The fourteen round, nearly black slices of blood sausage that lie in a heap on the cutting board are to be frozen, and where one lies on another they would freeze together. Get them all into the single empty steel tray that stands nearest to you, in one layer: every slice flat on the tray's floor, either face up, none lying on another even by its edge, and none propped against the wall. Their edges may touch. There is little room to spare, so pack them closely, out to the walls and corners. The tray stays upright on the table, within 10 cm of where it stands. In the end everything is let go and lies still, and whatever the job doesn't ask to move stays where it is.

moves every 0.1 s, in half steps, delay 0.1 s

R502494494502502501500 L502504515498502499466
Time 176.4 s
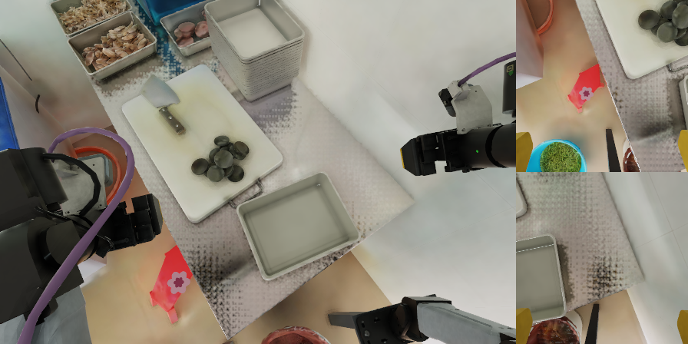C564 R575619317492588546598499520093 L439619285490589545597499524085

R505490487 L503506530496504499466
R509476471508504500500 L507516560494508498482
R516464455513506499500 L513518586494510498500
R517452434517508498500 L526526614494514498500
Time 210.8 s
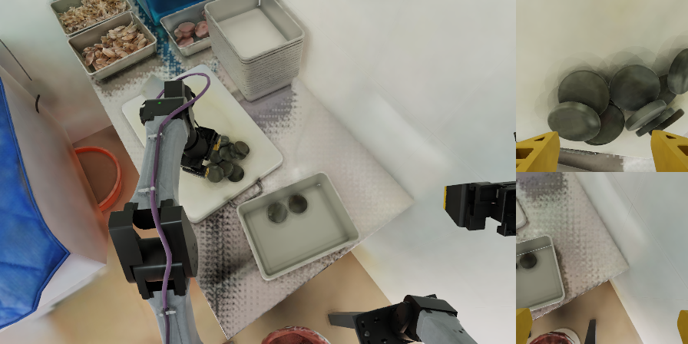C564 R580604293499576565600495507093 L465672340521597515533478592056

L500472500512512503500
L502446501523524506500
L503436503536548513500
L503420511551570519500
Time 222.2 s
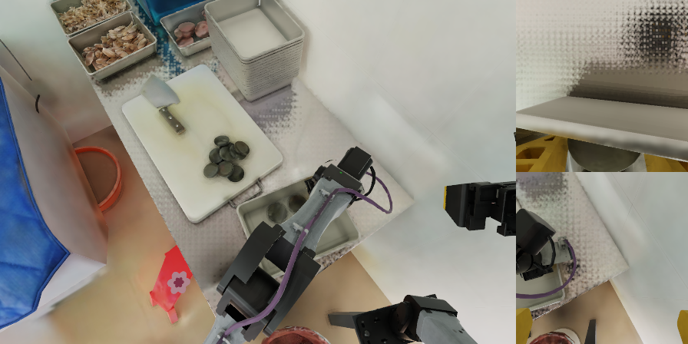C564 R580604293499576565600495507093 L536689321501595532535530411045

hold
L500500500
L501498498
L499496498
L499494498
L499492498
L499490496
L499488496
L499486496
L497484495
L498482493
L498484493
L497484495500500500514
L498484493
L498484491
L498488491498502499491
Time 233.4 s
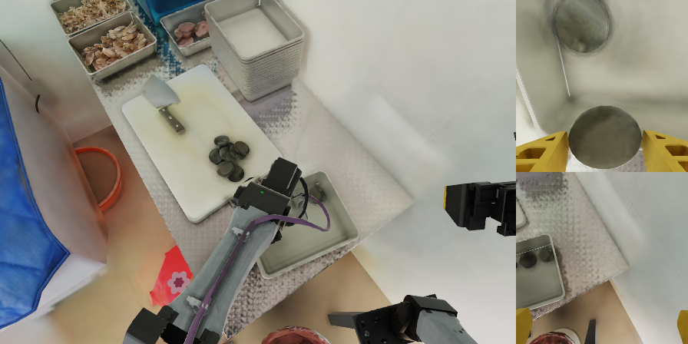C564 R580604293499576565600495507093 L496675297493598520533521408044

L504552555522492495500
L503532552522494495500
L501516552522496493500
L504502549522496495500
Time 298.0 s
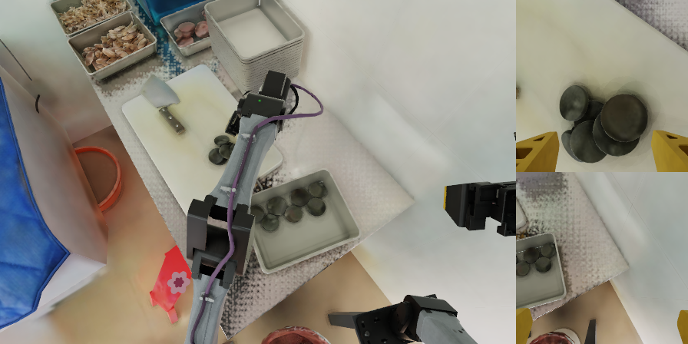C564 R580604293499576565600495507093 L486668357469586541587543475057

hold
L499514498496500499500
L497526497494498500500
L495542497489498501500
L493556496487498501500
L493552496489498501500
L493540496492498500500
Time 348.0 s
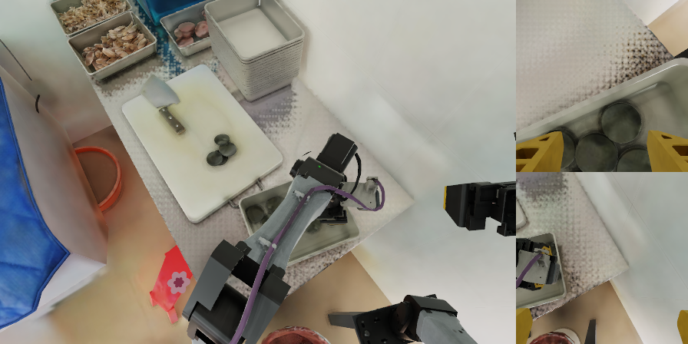C564 R580604293499576565600495507093 L545668310549586511495516401057

L437480568493456502500
L404494591484436506500
L386498603481426508500
L373508599477420509500
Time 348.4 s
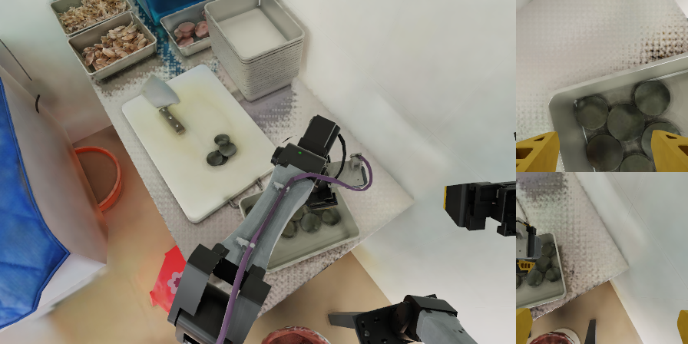C564 R580604293499576565600495507093 L530664326543587524525514404057

L365512589475418508500
L360512577476416506500
L356510570476414504500
L352510561478414505500
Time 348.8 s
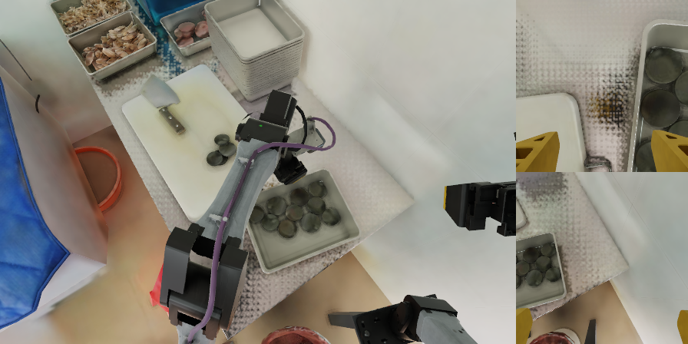C564 R580604293499576565600495507093 L510665338531590530557508419057

L349510556479414503500
L351510542481418503500
L353510534481420501500
L366510521483428502500
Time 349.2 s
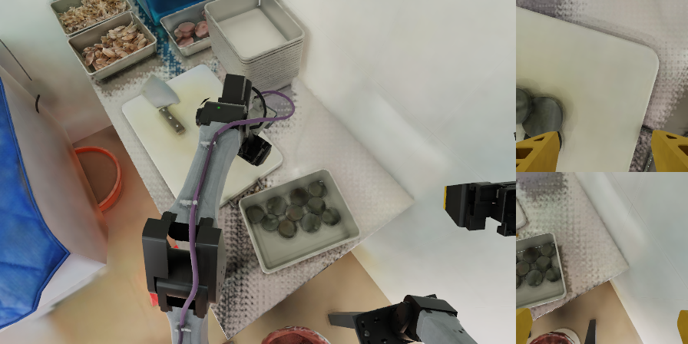C564 R580604293499576565600495507093 L482665347515593534588503452057

L382510515485434502500
L408516505487446503500
L427520502487456503500
L455528499487470501500
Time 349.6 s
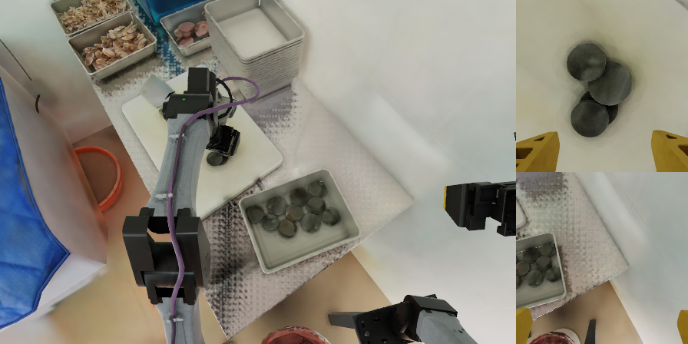C564 R580604293499576565600495507093 L469665349507594532597502475057

L475532500487480501500
L488528499489488501500
L494518500493492502500
L496508501496494501500
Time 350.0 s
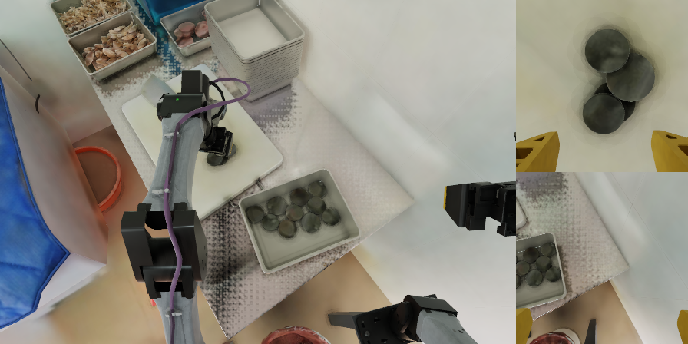C564 R580604293499576565600495507093 L466669348505596529598501481057

L495504503
L497504503
L497504503
L496506501
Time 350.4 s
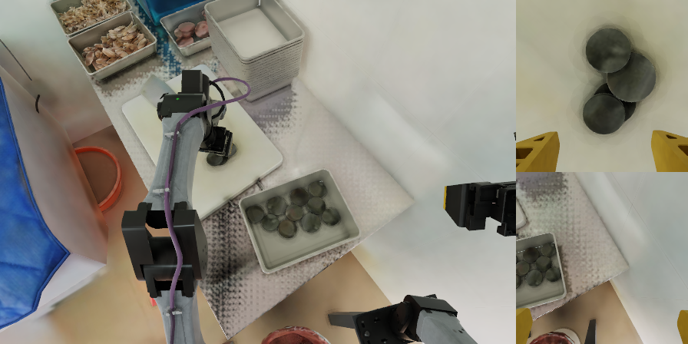C564 R580604293499576565600495507093 L466669349505596529598501482057

L497508497
L499506498
hold
hold
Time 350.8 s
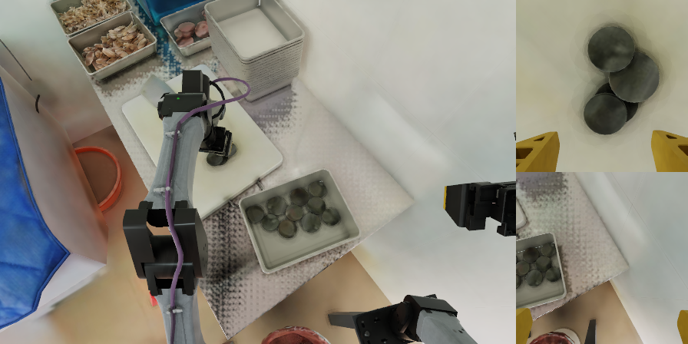C564 R580604293499576565600495507093 L465670349504596527599501483057

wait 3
L500516500498502501500
L500532500494502500500
L501554498489502501500
L501566496485502500500
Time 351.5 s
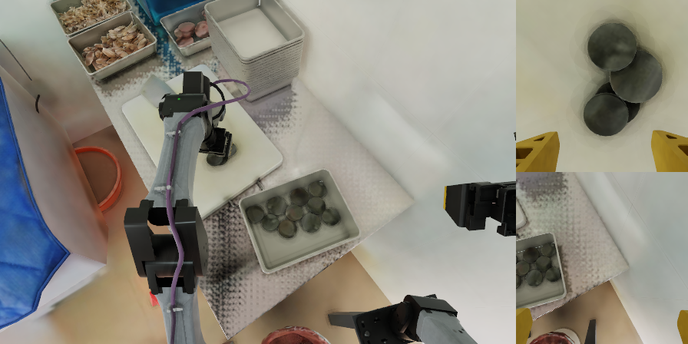C564 R580604293499576565600495507093 L465675348504597523599500483057

L501556496487502501500
L502540499492502500500
L502522499
L502510501
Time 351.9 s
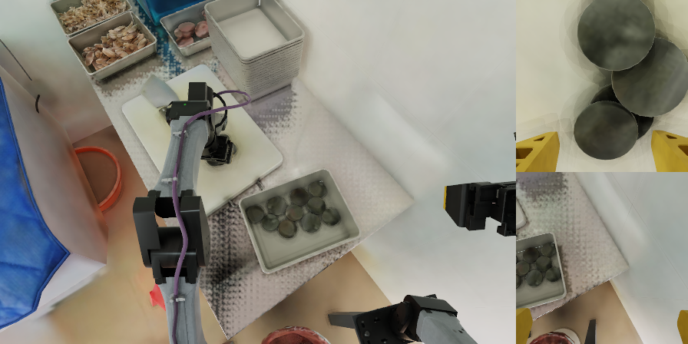C564 R580604293499576565600495507093 L465682347504598518599499483057

L502508501500502500500
L502512501
L502514501498502499500
L502516501
L502514501
L502508501
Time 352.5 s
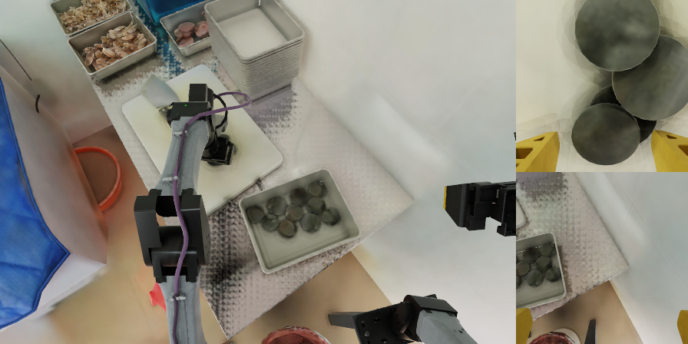C564 R580604293499576565600495507093 L465684347504599517599499483057

L502504501
hold
hold
hold
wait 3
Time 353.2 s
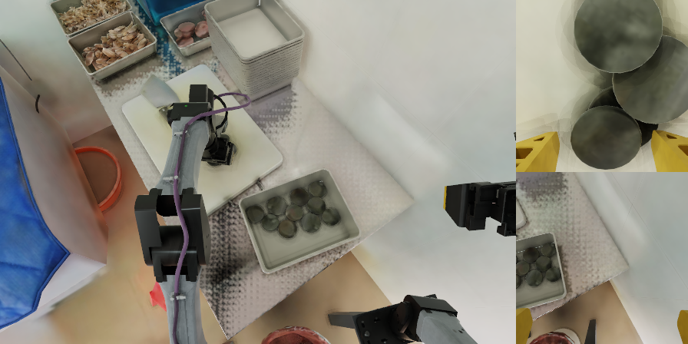C564 R580604293499576565600495507093 L465684347504598517599499483057

hold
hold
hold
L500498500500500500481
L500500500500500500481
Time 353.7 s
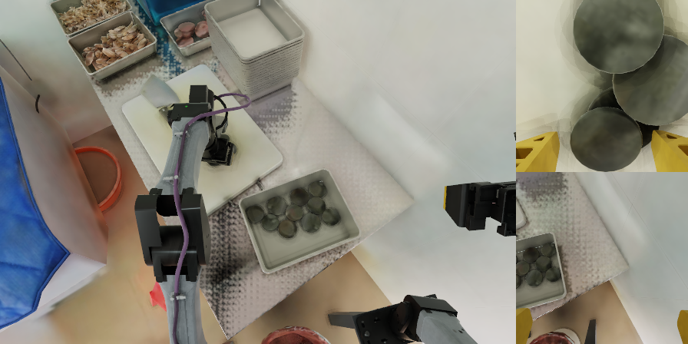C564 R580604293499576565600495507093 L466684347505598517598498483049

L498498499499500502489
L494498500499500504495
L492498500499500504495
L494498500499500504495
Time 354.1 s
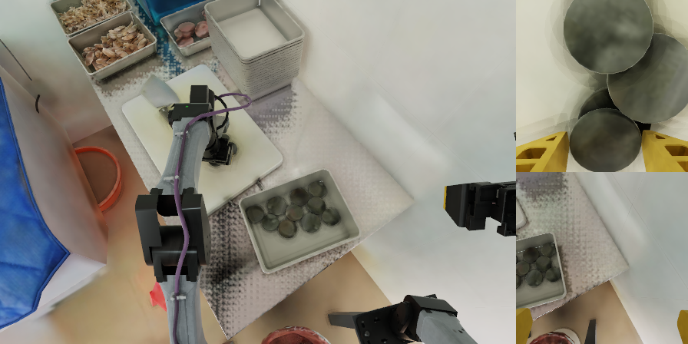C564 R580604293499576565600495507093 L466684347506598517598497482044

L493456504509500504505
L494412509520500503500
L498376508528500505500
L507342506534502503500
L535346484531514500500
L561370464521526499500
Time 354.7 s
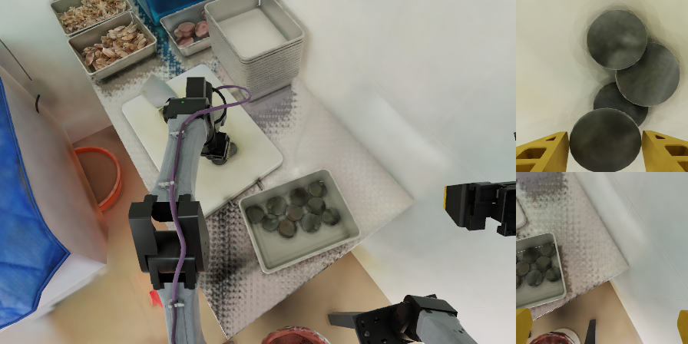C564 R580604293499576565600495507093 L465668347502596529598504481044

L597418430506542502500
L627452409495554505500
L636474381486564507500
L631472369485568509500
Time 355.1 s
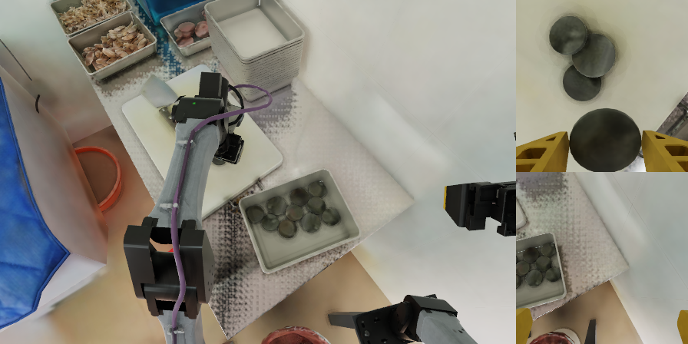C564 R580604293499576565600495507093 L483664335505597524589506456044

L611468357487568509500
L597466352487568509500
L581472349488568507500
L568480348486568507500
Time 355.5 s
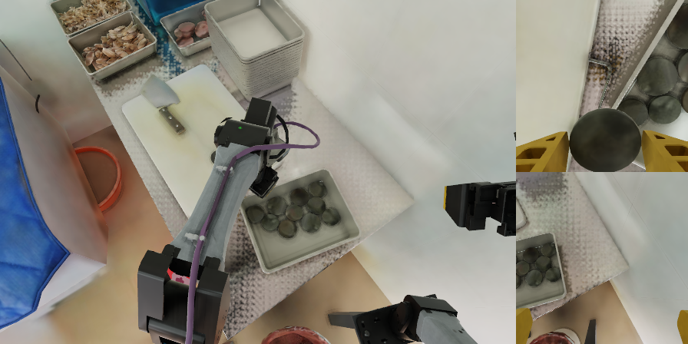C564 R580604293499576565600495507093 L499663313505599515568507427044

L551490358486562507500
L540496370484556506500
L526520401486544505500
L517542426489532503500
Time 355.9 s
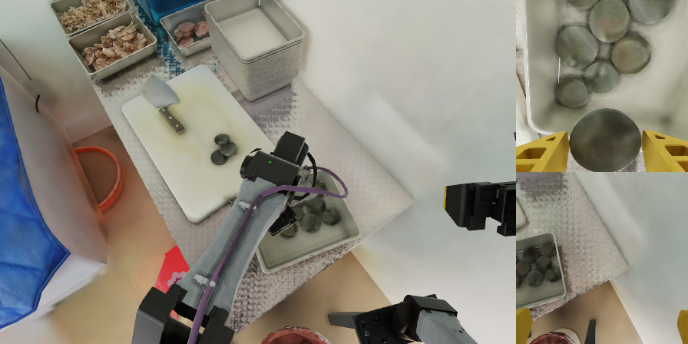C564 R580604293499576565600495507093 L505666297503600506547504412044

L508572453489518501500
L510588476492510500500
L512578495499506496500
L514572502502504494500
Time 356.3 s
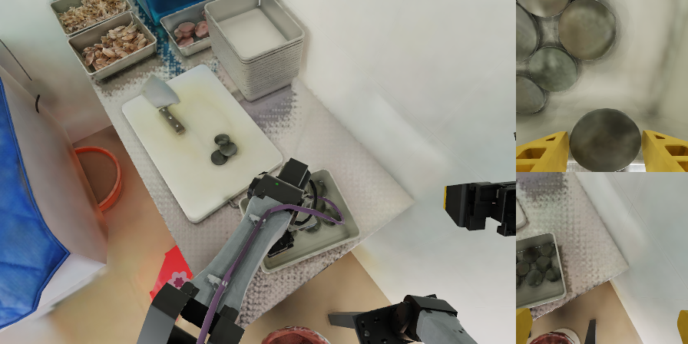C564 R580604293499576565600495507093 L503681290499600499541500409044

L513554499502504494500
L512536501502504492500
L514520502502502492500
L513510499500502494500
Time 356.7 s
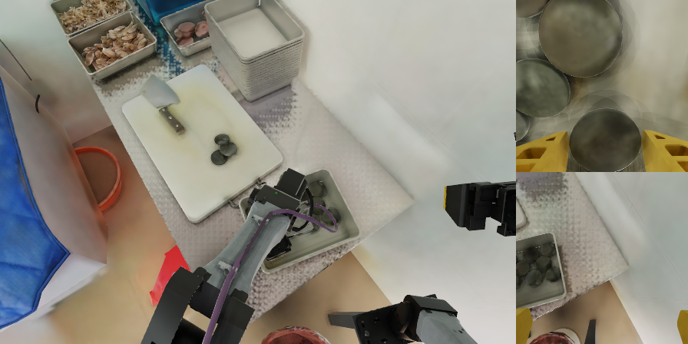C564 R580604293499576565600495507093 L503686291500600501540501408044

L512506495
L510504492495502497500
L509504490495502497500
L507504489495500497500
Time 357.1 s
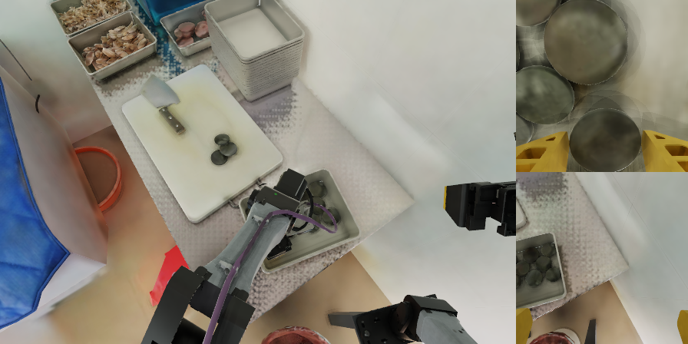C564 R580604293499576565600495507093 L503687291500600502540502408044

L506502491
L506500491
L506500491
L506500491
L506500493
L504500493
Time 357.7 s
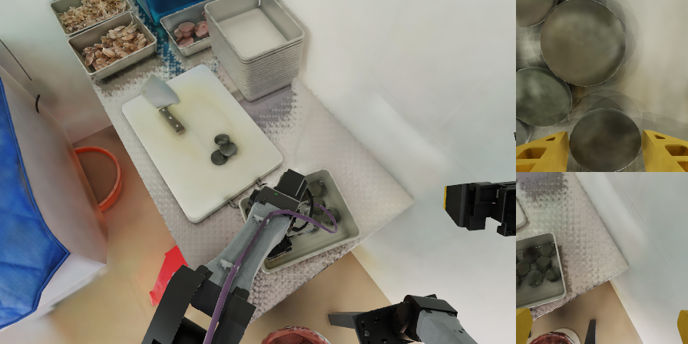C564 R580604293499576565600495507093 L504687291501600501540501408044

L502500494
L499500496
hold
hold
